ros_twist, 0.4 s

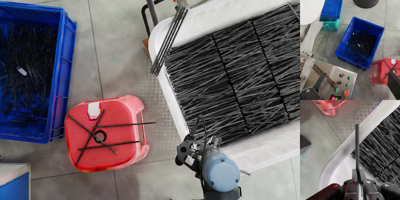R 273 -434 533, -1 0 -100, 72 -70 0, 5. L 381 273 1125, 50 0 -87, -3 -100 -1, 88. Camera 460 -351 1596, 2 2 -100, -34 -94 -2

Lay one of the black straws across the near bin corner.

right_twist: {linear: {x: -0.002, y: 0.000, z: -0.005}, angular: {x: 0.00, y: 0.00, z: 0.00}}
right_gripper: {position: 0.005}
left_twist: {linear: {x: 0.000, y: 0.000, z: 0.000}, angular: {x: 0.00, y: 0.00, z: 0.00}}
left_gripper: {position: 0.088}
